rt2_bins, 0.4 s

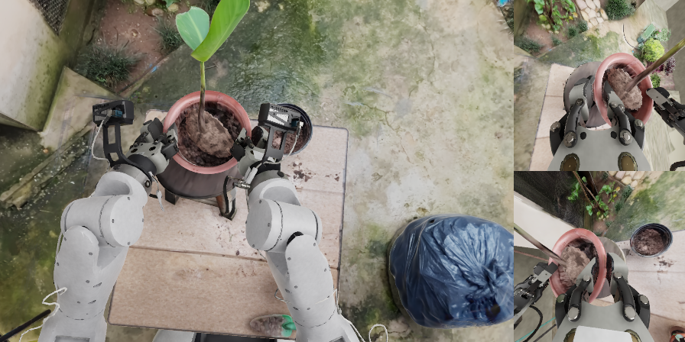R 534 57 349, 76 33 -56, 4 -88 -47, 15. L 519 210 351, 81 -16 -57, 13 -90 43, 14. Camera 293 39 1117, 22 -1 -98, 13 -99 4

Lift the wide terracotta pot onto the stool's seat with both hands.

0 126 138 117 128 128 131 255 124 138 117 127 128 129 255
